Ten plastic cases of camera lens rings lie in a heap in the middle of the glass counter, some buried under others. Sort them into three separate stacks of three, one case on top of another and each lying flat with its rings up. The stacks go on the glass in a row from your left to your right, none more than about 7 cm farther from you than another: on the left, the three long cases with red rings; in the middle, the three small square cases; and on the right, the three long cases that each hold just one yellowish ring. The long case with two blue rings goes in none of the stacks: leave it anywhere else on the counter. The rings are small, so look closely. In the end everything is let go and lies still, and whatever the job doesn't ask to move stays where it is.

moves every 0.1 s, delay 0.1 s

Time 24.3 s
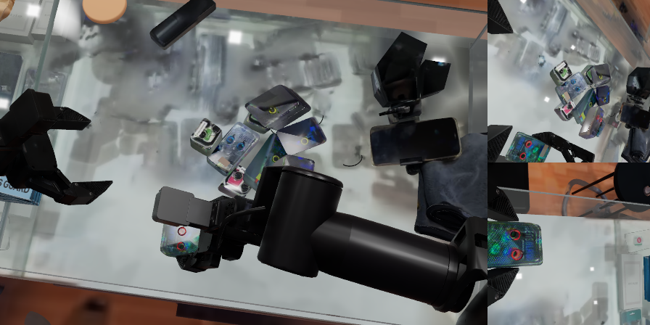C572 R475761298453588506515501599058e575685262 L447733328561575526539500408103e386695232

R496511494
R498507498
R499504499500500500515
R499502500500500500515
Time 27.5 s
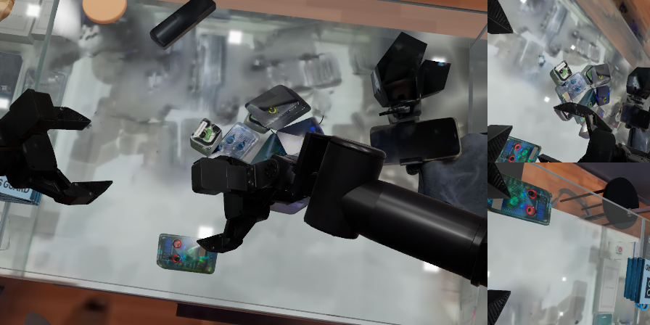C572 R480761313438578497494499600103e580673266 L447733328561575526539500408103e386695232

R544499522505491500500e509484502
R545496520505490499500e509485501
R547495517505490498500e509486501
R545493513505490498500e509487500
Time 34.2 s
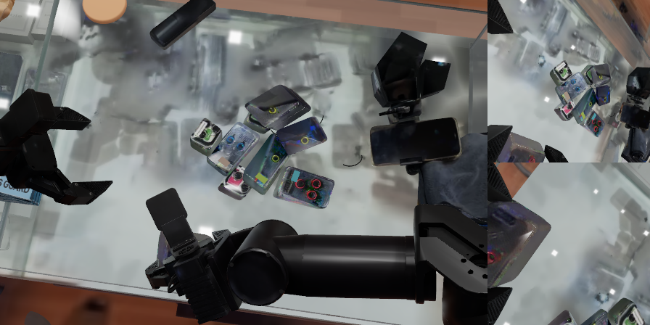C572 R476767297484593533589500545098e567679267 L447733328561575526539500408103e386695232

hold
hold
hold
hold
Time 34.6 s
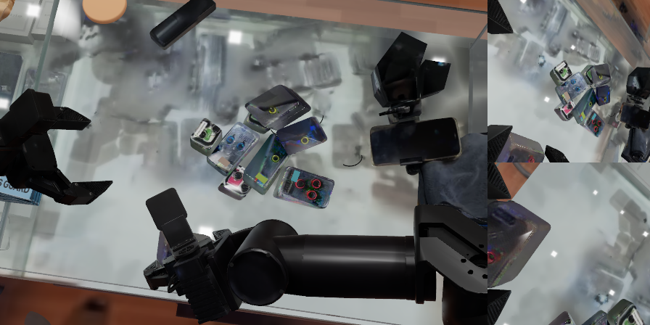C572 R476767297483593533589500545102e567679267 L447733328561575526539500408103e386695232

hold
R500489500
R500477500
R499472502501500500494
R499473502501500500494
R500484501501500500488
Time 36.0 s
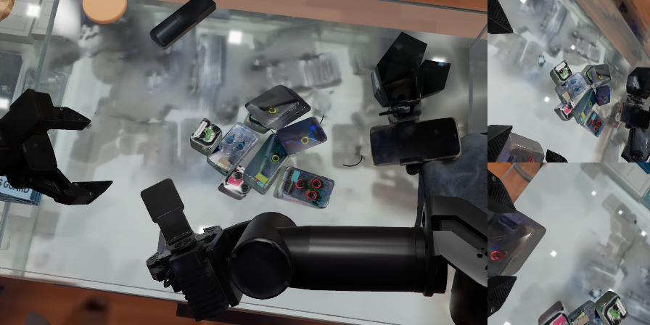C572 R475756297483593533590500545077e569675269 L447733328561575526539500408103e386695232

hold
R500500502501499500500e500499500
R499500506502498501500e502498500
R499501511503497503500e504496501
R500502517504496504500e506494501
R502501522505494504500e508492501
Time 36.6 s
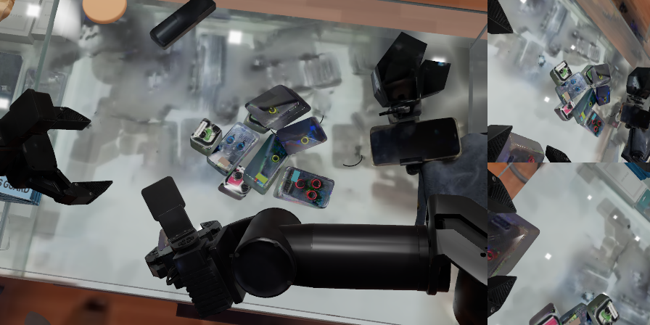C572 R474756300479591535588502548077e570674269 L447733328561575526539500408103e386695232

R503501525506492504500e509491501
R505501527506491504500e510489501
R508501527506490504500e512487501
R512500527506488503500e513486501
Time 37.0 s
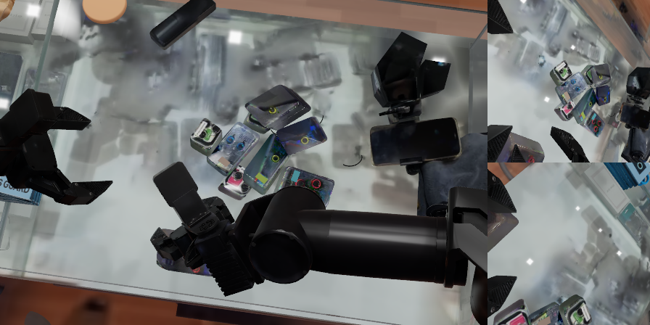C572 R474756310467586539581504559077e574670269 L447733328561575526539500408103e386695232

R516501525506487501500e513486500
R521501524505486500500e514485500
R526502521503485499500e514485499
R532503519502486497500e514484498
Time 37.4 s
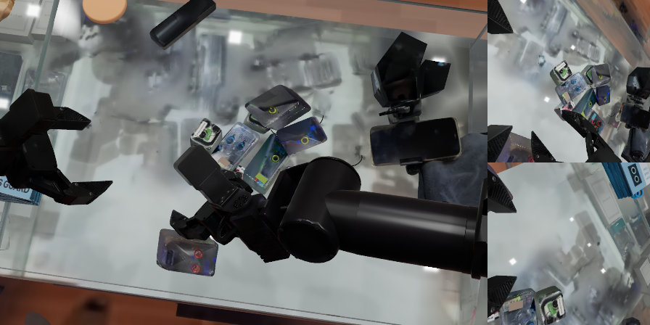C572 R480756319456582537566502575077e579664269 L447733328561575526539500408103e386695232

R536504516501486495500e514484498
R541504513500487494500e513485497
R545504511499488493500e514485496
R547504508498489492500e513486496
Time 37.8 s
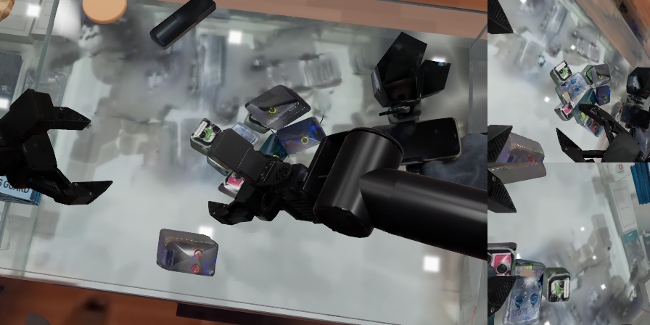C572 R494757324454584527548498588077e584658268 L447733328561575526539500408103e386695232

R547503506497491492500e512487496
R546502505497492493500e511488496
R543501504496493493500e509489496
R539500503496495493500e508491497
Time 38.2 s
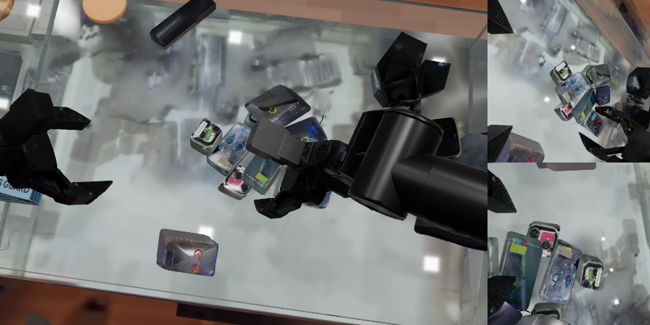C572 R512758325460590517534498594077e589653267 L447733328561575526539500408103e386695232

R532499502497497494500e506493497
R524499500498498496500e505495497
R515500500e504497498
R507501500e501499499
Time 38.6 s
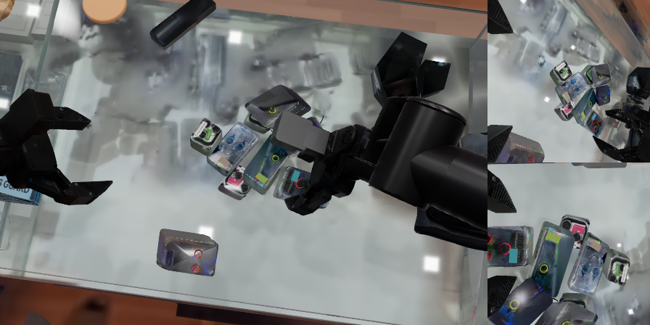C572 R523758326465593511530500595077e591651266 L447733328561575526539500408103e386695232

R502501500
hold
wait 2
R500506499
R500511499
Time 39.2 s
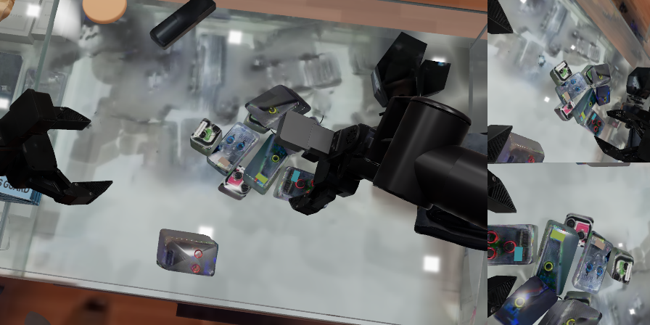C572 R524758326466593511530499595077e592651266 L447733328561575526539500408103e386695232

R500518498
R500521499
R500517499
R500512499
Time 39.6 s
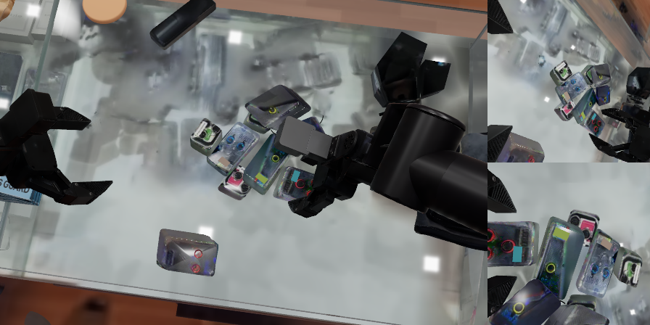C572 R524764326466593511530500595077e591654266 L447733328561575526539500408103e386695232

R499506499500499500494
R499503499500499500494
R499501499500500500488
R500501499500500500488
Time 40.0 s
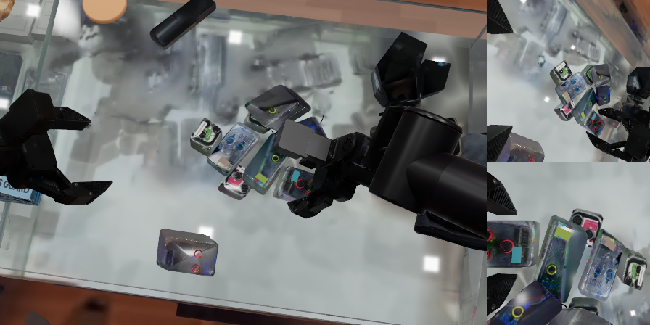C572 R524766326466593511529499596072e590655266 L447733328561575526539500408103e386695232

R500501499499500500488
R500501499499500500488
R500501499500500500488
R499502499500500500488
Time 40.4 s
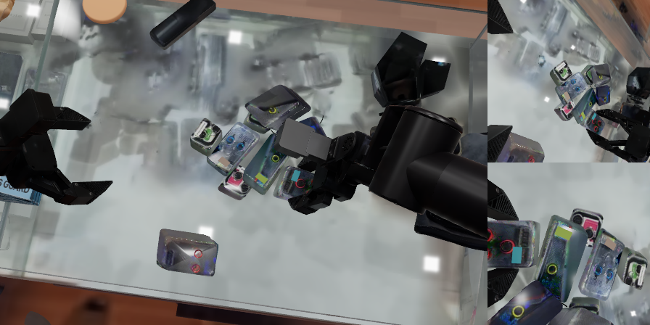C572 R524766326465593511529500596060e590655266 L447733328561575526539500408103e386695232

R499502499500500500494
R500501499500500500494
R500496498500500500494
R500491498500500500504
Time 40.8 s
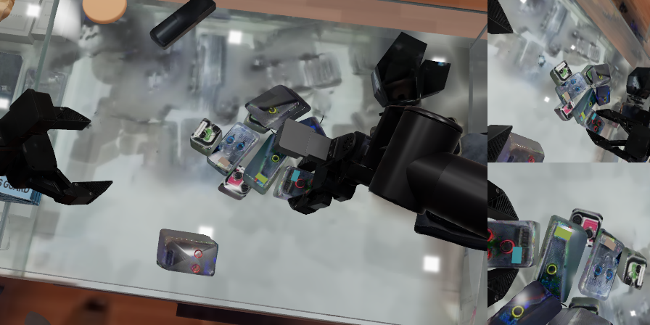C572 R524766326465593511529500596059e590655266 L447733328561575526539500408103e386695232

R500480501
R500471502
R499473502
R500481502
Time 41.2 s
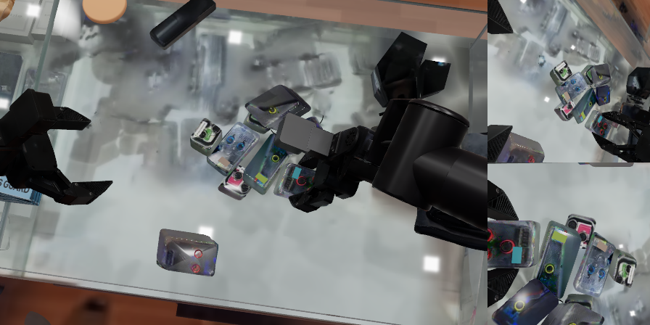C572 R524758325466593511529500596059e592651266 L447733328561575526539500408103e386695232

R500491500
R500497500
hold
hold
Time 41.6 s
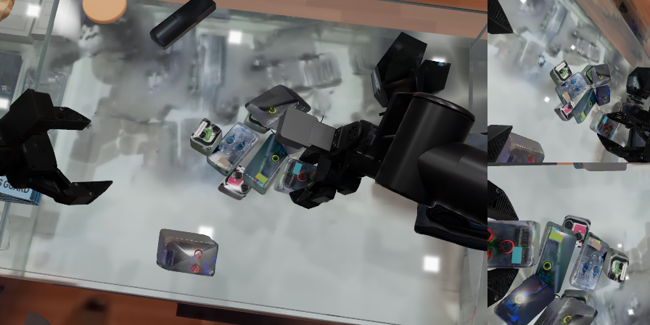C572 R524755326465593511529499596059e592648265 L447733328561575526539500408103e386695232

hold
R494499496
R489498493500499500500
R478497488500497500500
R470496484500496500500
R473496485500497501500
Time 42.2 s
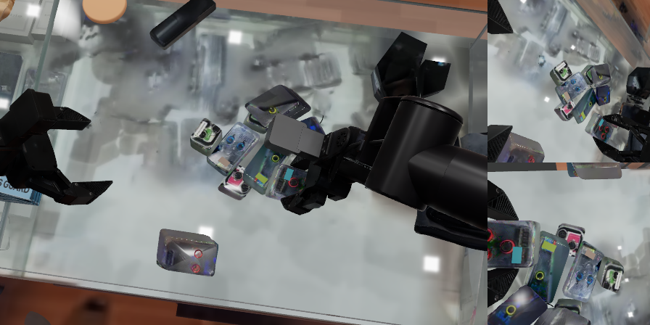C572 R519754322465593510528500596059e591648266 L447733328561575526539500408103e386695232

R474497486500497501500
R471499483500497500500
R467499481500496500500
R468499481499496500500
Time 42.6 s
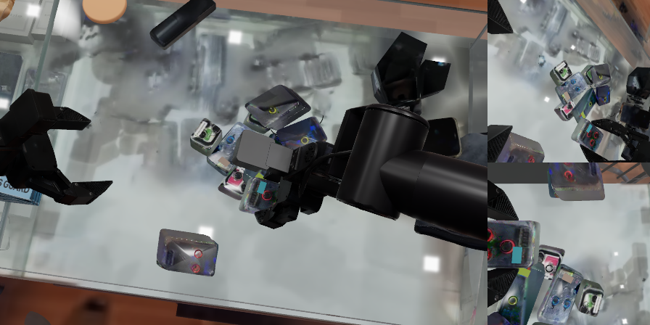C572 R507753316465593509524500597059e587648268 L447733328561575526539500408103e386695232

R468500481499496500500
R468501482500496501500
R468502481500497501500
R468503480500497500500
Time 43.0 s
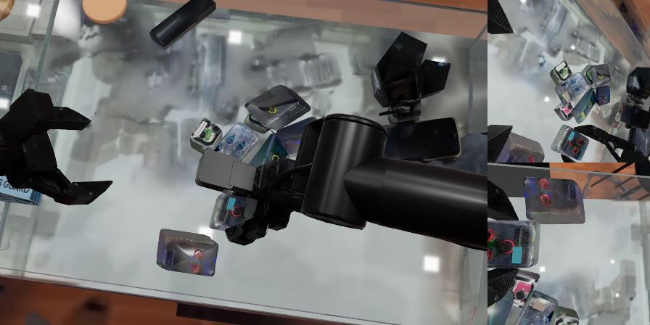C572 R495753309464593507520501598059e580650271 L447733328561575526539500408103e386695232

R468503480500496500500
R469505481499496500500
R469507481499496500500
R472506484500497501500e483516502
